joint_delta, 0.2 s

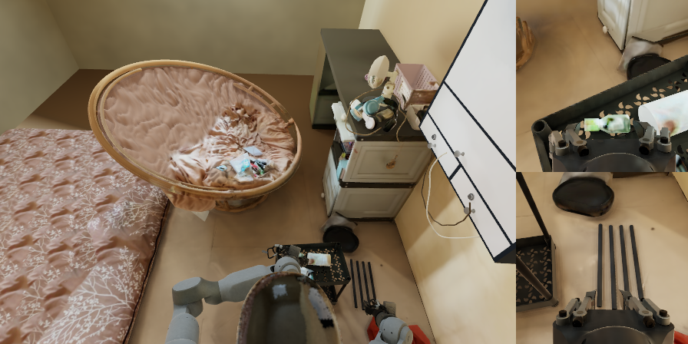R joints -67 90 69 97 -33 -42 -50, 404 -451 162, 61 -4 -79, -7 -100 0, 32. L joints 12 -76 45 -89 -92 30 -63, 551 -111 296, 61 -21 -77, -33 -95 0, 76. Camera -51 34 1489, 68 4 -73, 6 -100 0

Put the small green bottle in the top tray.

R500500500500500500500501 L499500499499499501499501
